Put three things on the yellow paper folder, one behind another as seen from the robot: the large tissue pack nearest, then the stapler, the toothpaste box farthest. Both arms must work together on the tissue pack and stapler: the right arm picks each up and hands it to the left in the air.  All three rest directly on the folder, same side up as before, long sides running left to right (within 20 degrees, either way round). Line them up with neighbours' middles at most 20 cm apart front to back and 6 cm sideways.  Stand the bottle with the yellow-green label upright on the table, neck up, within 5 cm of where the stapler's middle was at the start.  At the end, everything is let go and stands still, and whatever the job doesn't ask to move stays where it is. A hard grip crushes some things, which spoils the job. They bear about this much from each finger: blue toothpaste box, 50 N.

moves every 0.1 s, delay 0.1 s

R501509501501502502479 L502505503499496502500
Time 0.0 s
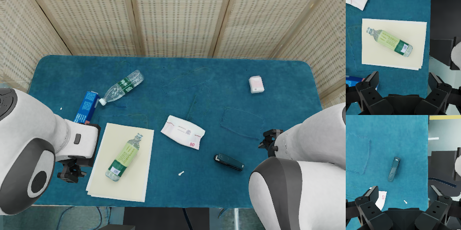C569 R564647265500600499492499400085e555561148 L441650270501600496493496400085e430561156

R503518503501504504479 L505511505499491503500
R506536506502506508482 L509521511497485507500
R508546509502508511490 L512527515496480509500
R509555510503510512500 L514531518495477510500
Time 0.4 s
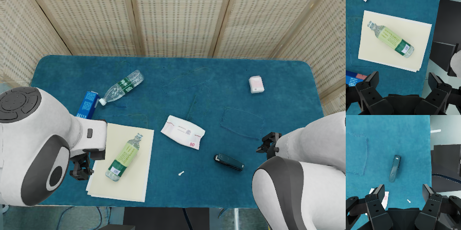C569 R565656266492600501485500401064e556559152 L443655273496600493510493401085e433558163

R510557511504511512500 L514531519496475511500
R508557511504511513500 L513531518496475511500
R508557511504510514500 L515531518495475511500
R506554510503507510500 L515531518495475510500
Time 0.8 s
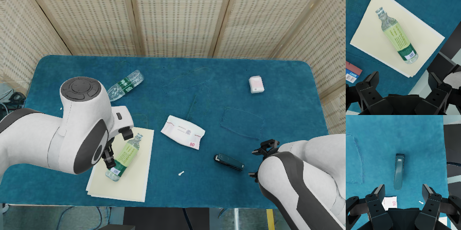C569 R569680269475596509469500405064e561555168 L449669279485597483547492412085e438554184

R504551508502504505500 L514531519495476511500
R499537505 L513531518495476511500
R499526504 L514531517495475511500
R500510502 L511536514496481508500
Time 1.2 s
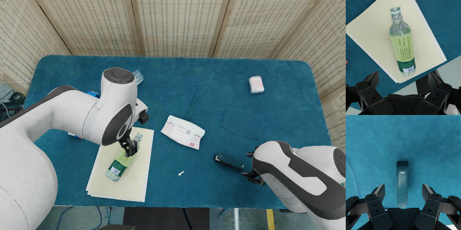C569 R571698271469594512464500407064e564554190 L455682285479593469577496436085e439556209

R501504501 L508539511498488506500
L504534505499494503500
L502527503
L499512502
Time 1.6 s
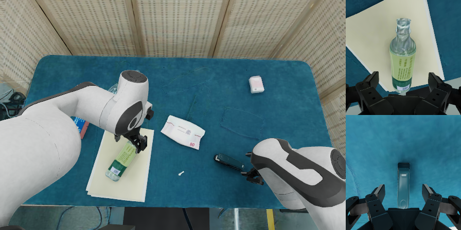C569 R571700272469594512463500407064e564554193 L458696288478590463586500449085e438562226

L500503501
hold
hold
hold
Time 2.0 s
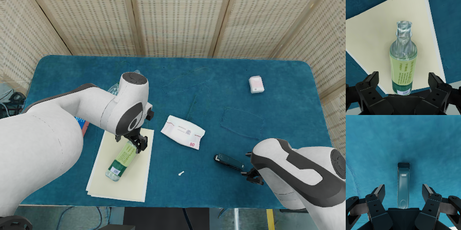C569 R571700272469594512463500407064e564554193 L458699289479590463586500449085e438563228

hold
R497510501500501500500 L497511496
R493519502500502500500 L494522492500501500500
R491530504500502500500 L492534488
R491531506500503500500 L491536488
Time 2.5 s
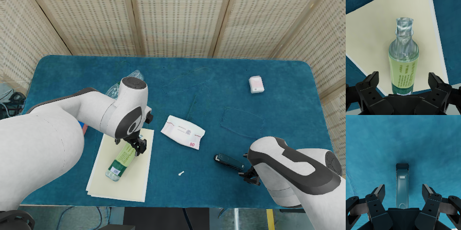C569 R569705272468594513462500408064e562556199 L456704286478590463586500449085e438564230

R493524506 L493526491501501500500
R495517503 L496518494
R497506502501501500460 L499507498501501500460
R500502501501501499460 L500503500500501500460
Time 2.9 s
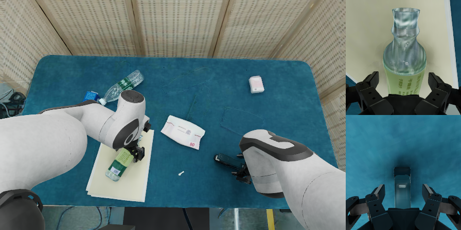C569 R566714273468594513460499408063e558559212 L454714283478591464585500448083e437566234

R501500501500500499460 L500500501500500500460
R499500500500500500460 L500500501500500500460
R499500500500500500460 L500501501500500500460
R500500500500500500465 L500501501500500500460
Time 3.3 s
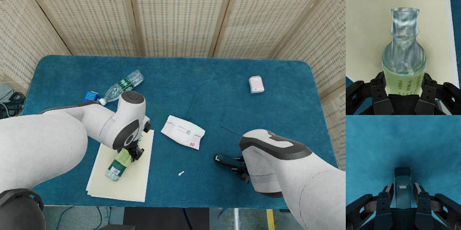C569 R566714273469594514459500409031e558559212 L454714283478591464585500448054e437566234

R500500500500500500473 L500501500500500500460
R500500500500500500474 L500501500500500500460
R500500500500500500474 L500501500500500500460
R500489500 L500489500
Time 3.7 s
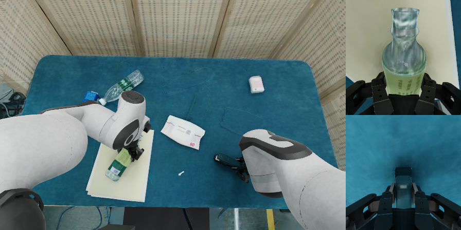C569 R566714273469594514459500409026e558559211 L454714283478591464585500448052e437566233

R500477500 L500478500
R500458500500497500490 L501454500503503494490
R500448498500494500490 L502440499507507488490
R493448510499492501490 L506436495511509481490
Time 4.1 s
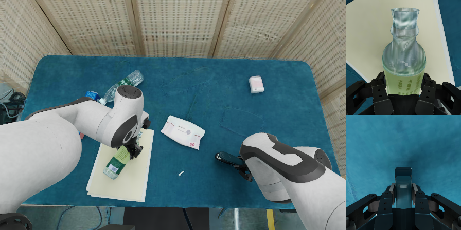C569 R566703274469594513463501407026e561556200 L454703284481593467583497444052e438562224

R487451523500490501490 L513442493513511478490
R475474543499490500490 L538466492513512476490
R468491554499491499490 L554484491513512477490
R464504559499491500490 L567501490512512478490
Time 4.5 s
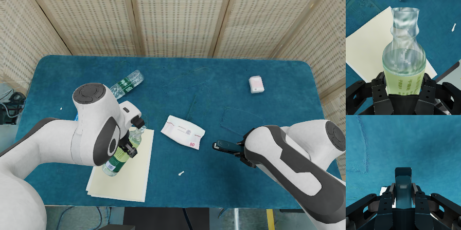C569 R559687286467594509476501403026e563554190 L464682283508599486569485430052e439554196

R466501560499490500490 L566503492512511479490
R470495557500491501490 L565501492512511479490
R471496554500492501490 L565501492512511479490
R477499540500494501490 L561502493511510480490
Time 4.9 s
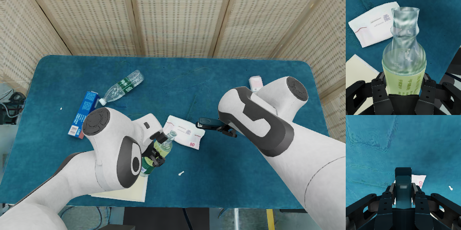C569 R545687310466594504490501401026e556559211 L492683279536593499550479416052e440554193

R483499529499495501490 L559502494511509480490
R494498512 L558500496511509481490
R499498504 L558501495511509481490
L559501495511509481490
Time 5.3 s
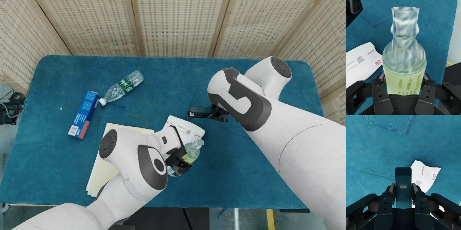C569 R539687320465594501496500400026e552563220 L517683276561579504531481407052e444555200

L560500496512509480490
L562500495512510480490
L565500495512510480490
L557509496511509482490
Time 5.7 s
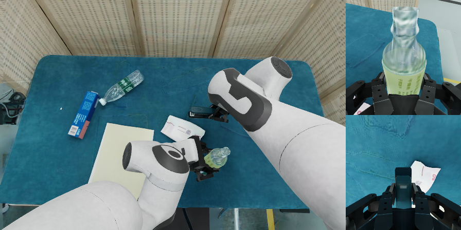C569 R539687320465594501496500400026e553563220 L543684273581558504512491401052e451559212

L548517497510508484490
L525522499505504491490
L509520502502500497490
L500512502
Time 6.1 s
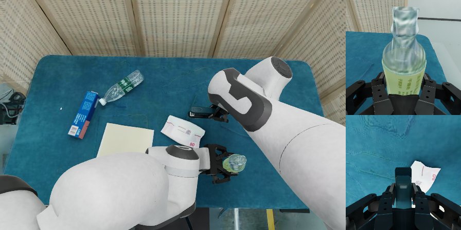C569 R539687320465594501496500400026e553563220 L559691271591542501501499400052e459567227

L503507499
L502504500
hold
L500498501
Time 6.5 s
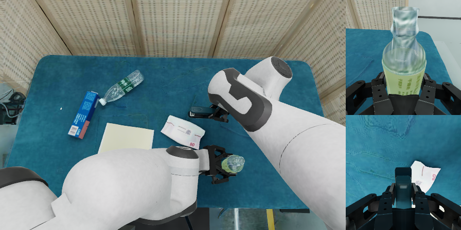C569 R539687320465594501496500400026e553563220 L559696271590543502502500400052e460569230

L501498500
L501498500
L501498500
hold
hold
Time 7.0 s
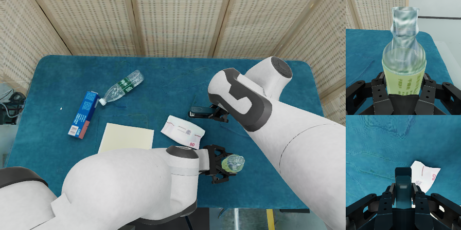C569 R539687320465594501496500400026e553563220 L559695271590543502502500400052e460569230

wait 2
L499500499500500500533
L499500500500500500533
L499499500500500500533
L500499500500500500525
